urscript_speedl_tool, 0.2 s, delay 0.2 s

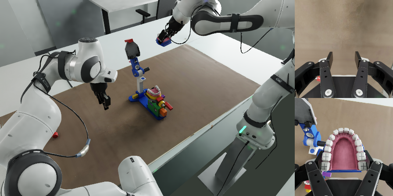R 94 481 942, -38 86 33, 70 3 72, 72. L -218 664 619, 0 100 -4, 62 -4 -78, 52. Camera 868, 0 70 71, 100 0 0

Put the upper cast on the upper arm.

speedl(in_tool([0.013, -0.119, -0.022, -0.05, 0.28, 0.06]), a=5) # right
rq_move(160) # right
speedl(in_tool([-0.091, -0.079, 0.023, 0.01, -0.01, -0.46]), a=5) # left
rq_move(104) # left
